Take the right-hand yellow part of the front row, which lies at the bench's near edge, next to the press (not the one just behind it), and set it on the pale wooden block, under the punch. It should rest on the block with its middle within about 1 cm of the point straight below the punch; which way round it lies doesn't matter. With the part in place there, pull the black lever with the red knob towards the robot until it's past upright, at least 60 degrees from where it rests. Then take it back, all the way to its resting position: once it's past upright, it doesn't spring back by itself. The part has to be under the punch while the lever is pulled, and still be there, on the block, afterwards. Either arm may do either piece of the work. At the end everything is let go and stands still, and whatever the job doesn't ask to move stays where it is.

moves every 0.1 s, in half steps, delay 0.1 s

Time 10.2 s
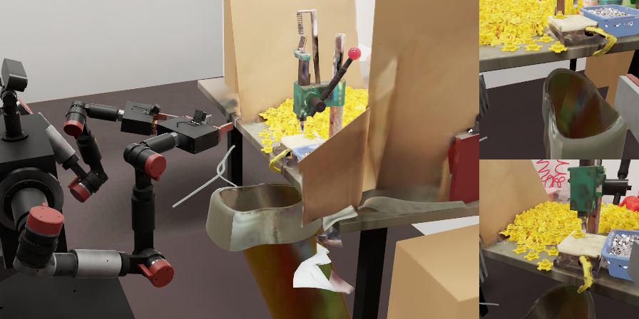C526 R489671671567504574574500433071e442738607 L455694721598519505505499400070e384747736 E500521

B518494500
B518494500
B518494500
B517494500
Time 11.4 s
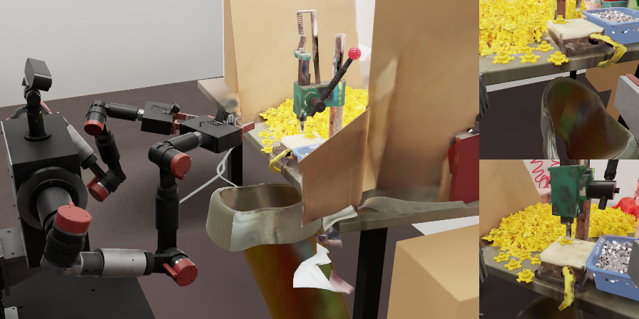C526 R504671672567504574574500433071e457738608 L470694722598519505505499400070e399747737 E500521

B518493500
B517493500
B517494500
B517494500
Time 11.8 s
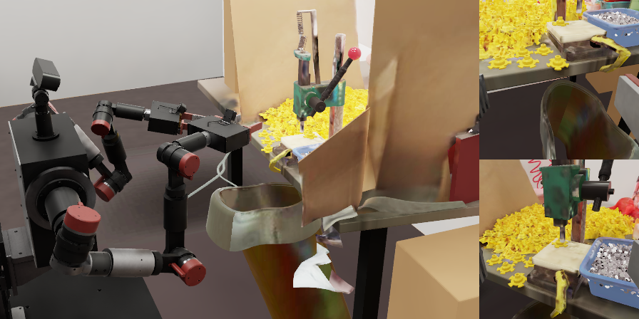C526 R509671672567504574574500433071e462738608 L475694722598519505505499400070e404747737 E500521

B518494500
B518494500
B518494500
B518494500
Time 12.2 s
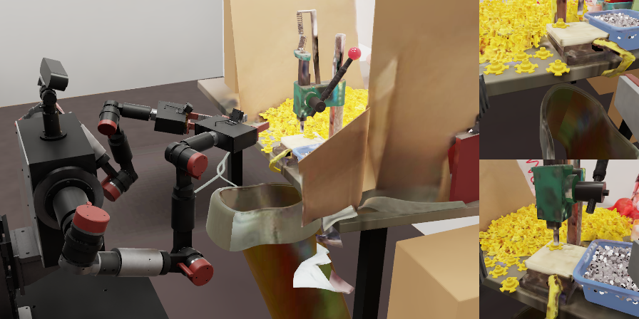C526 R514671673567504574574500433071e467738609 L480694723598519505505499400070e409747737 E500521

B518494500
B518494500
B518494500
B517494500
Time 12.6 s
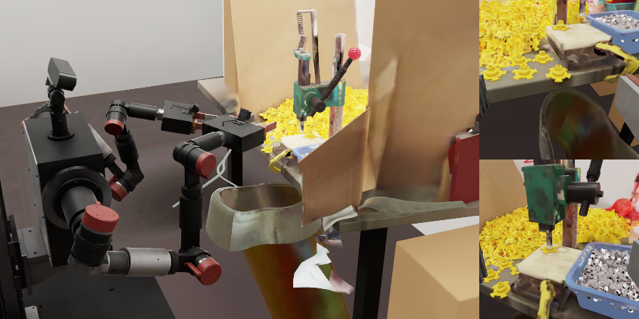C526 R518671673567504574574500433071e471738609 L484694723598519505505499400070e413747738 E500521

B517494500
B517493500
B518493500
B518493500
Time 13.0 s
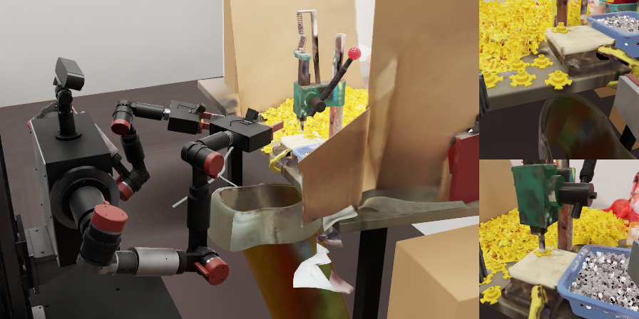C526 R523671673567504574574500433071e476738609 L490694723598519505505499400070e419747738 E500521

B518494500
B518494500
B518494500
B518494500
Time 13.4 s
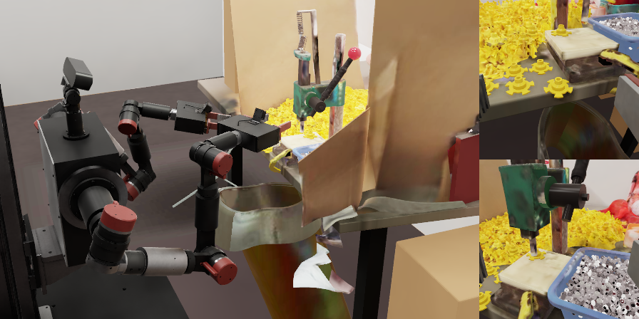C526 R528671674567504574574500433071e481738609 L495694724598519505505499400070e423747738 E500521

B518494500
B517494500
B517494500
B517494500
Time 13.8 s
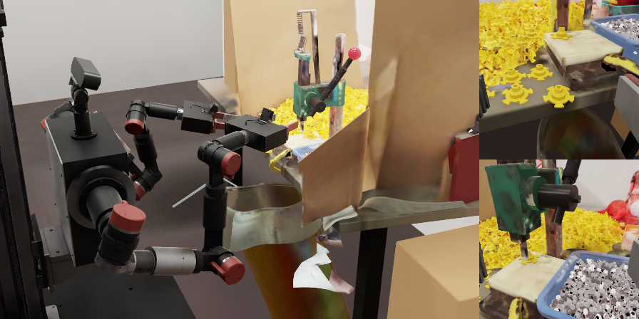C526 R533671674567504574574500433071e486738610 L500694724598519505505499400070e428747739 E500521

B518494500
B518494500
B518493500
B518493500
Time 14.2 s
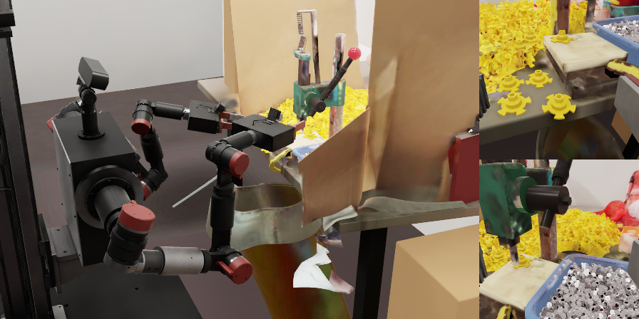C526 R538671674567504574574500433071e491738610 L504694724598519505505499400070e433747739 E500521

B517493500
B513495500
B508497500
hold
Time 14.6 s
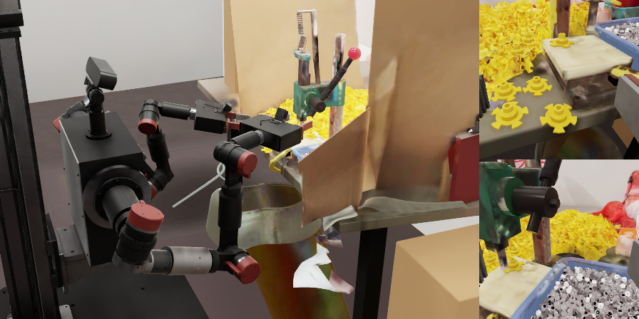C526 R542671674567504574574500433071e495738610 L509694724598519505505499400070e437747739 E500521

hold
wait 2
R507492503 L502504501500500500495
R515484506497502501500 L504508500500500500495
R516480509 L504508500500502500494
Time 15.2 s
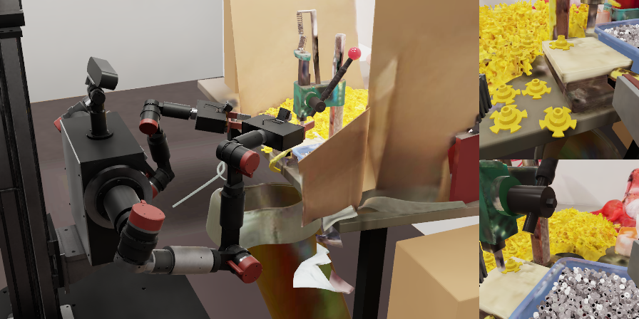C526 R544670675567505574574500433071e495737611 L509694724598519505505500400066e437748738 E500521

R516478509e491478527 L504510500e488516478
R517480507e485478531 L504510500500500500494e486516471
R514480508499500502500 L503508499497500501495
R515480511 L504508500500500500494
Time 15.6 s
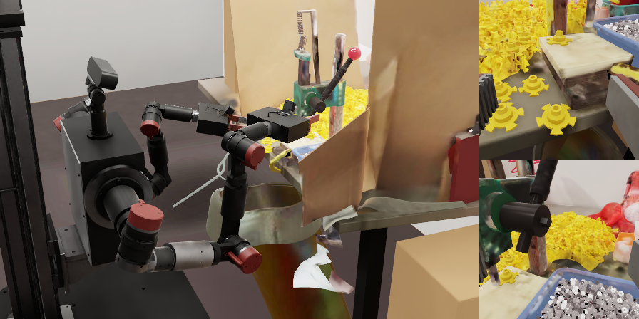C526 R547665677568506574574500432071e495732615 L510696724598519504504499400059e434751736 E500521

R515480511497500501500 L504508500
R516480509e492472525 L504510500500502500495e488512482
R514478508499502502500e437470569 L504508500e488512478
R513480510 L503508499497500501494
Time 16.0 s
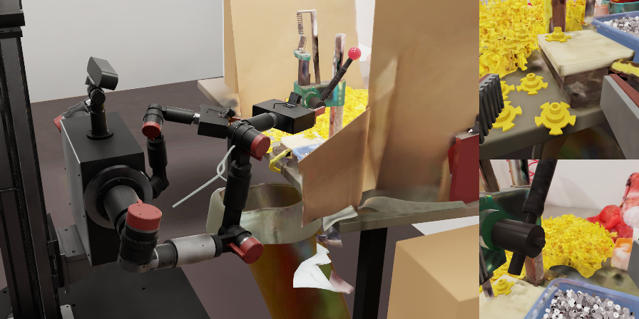C526 R551661678568508573573500431071e494726619 L511698723598519503503500400053e432752735 E500521

R509482515498498504500 L504508500500500500495
R515480511 L504506500500500500495
R515478511497502501500 L502506501e464500487
R515478511 L503506499500502500495e459500483
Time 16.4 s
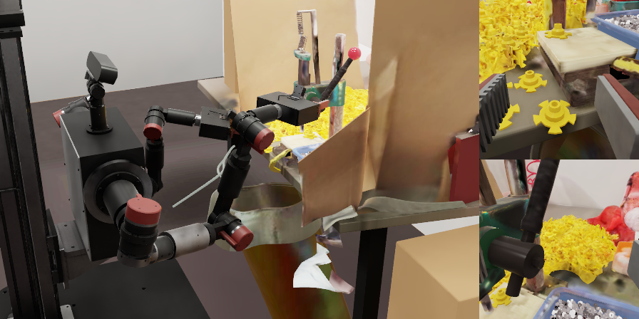C526 R554658681568510573573500432071e489720625 L512700724598519503503500400046e426753734 E500521

R515476511 L504506500
R516478509499500502500 L504506502499500502495
R515480511 L504506502
R514478512497500501500 L504504500500500500495e459494490
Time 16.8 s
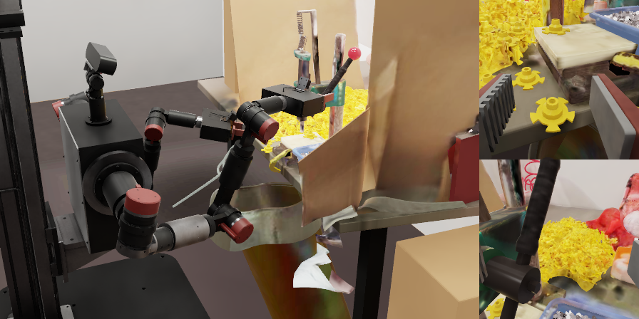C526 R557654684568511573573501432071e489715625 L513701723598519502502499400041e419753733 E500521

R513478510 L503506499e454494486
R513478510497502501500 L502506501500500500495
R515480511e493466506 L502506501
R514478512499500502500 L503506499
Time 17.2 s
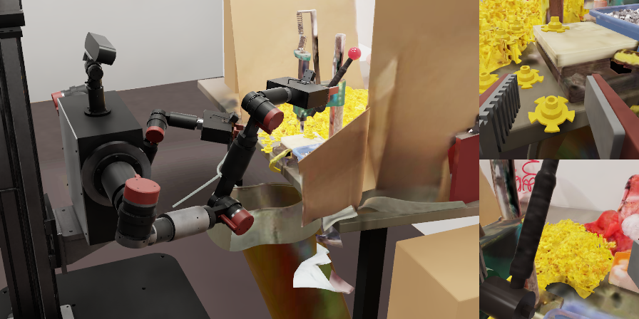C526 R560649686569513572572500431071e489707625 L513703723598518502502500400035e410751732 E500521

R514478512 L503504499e461482490
R514478512497500501500 L502504501499502502500e460480488
R514478512497502503500 L502504501
R513478512 L503502499
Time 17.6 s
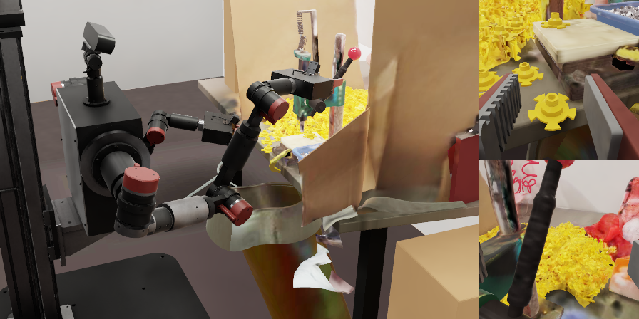C526 R563646689568515571572500431071e488701625 L514704723598519501501499400034e402748732 E500521

R513478512 L502504501
R514480514499500502500 L502504501
R514480514 L503504499e462474493
R512478513497500501500 L503502499e463472491
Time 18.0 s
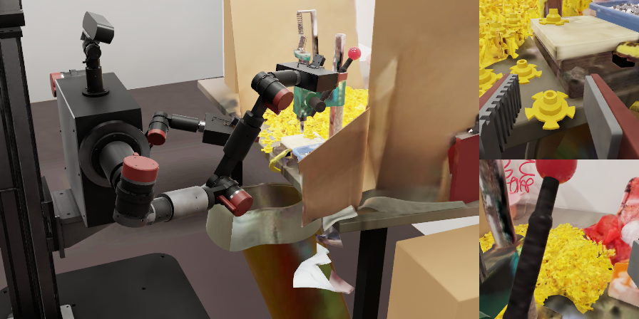C526 R566641692569516571572500430071e488694625 L515705723598519501501499400034e396743733 E500521

R512478513 L502502501
R508486507
R506488507499502502500 L500500500
R509486510 L500502500
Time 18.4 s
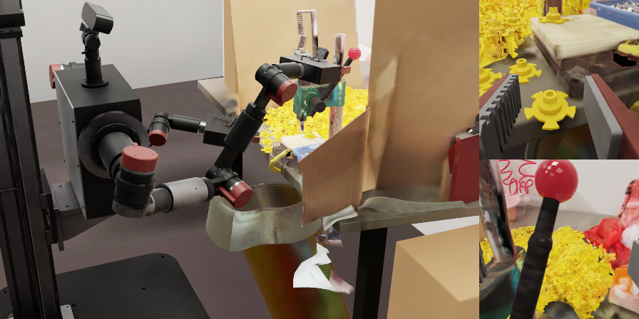C526 R568639694569518570571500430071e488689625 L515706723598519501501499400034e391739732 E500521

R508484507 L500500500
R508488507 L502504501
R507490509497500501500e507476492 L503508499e471478497
R506488507e512478492 L501508498e473478498
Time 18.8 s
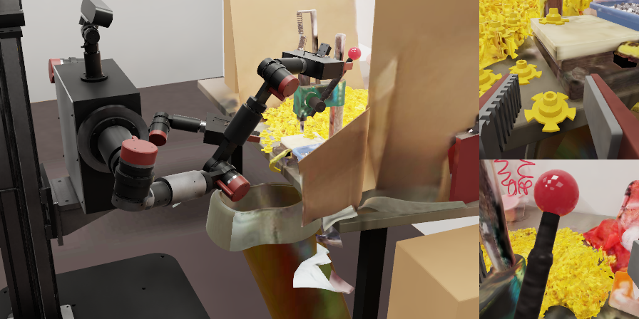C526 R570636696569518570571500430071e487684626 L516705723598519501501500400034e389736732 E500521

R507486505 L500506500
R504492506 L500508500500502500500
R504492506499500502500e493480506 L498508499
R504492506e491482507 L500508500e480488496
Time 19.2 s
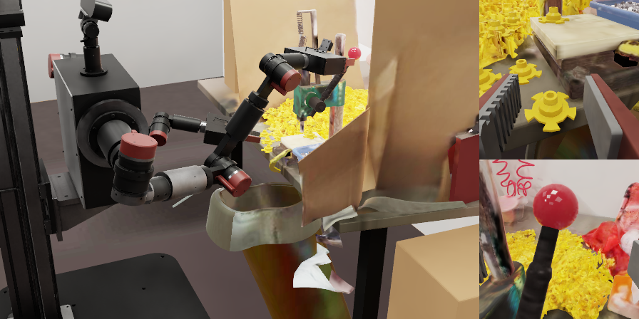C526 R571634697569519570571500430071e487681626 L516705723598519500500499400034e386733732 E500521

R505490504 L500504500
R504494506 L500506500
R504492506 L500506500
R502494505 L500508500
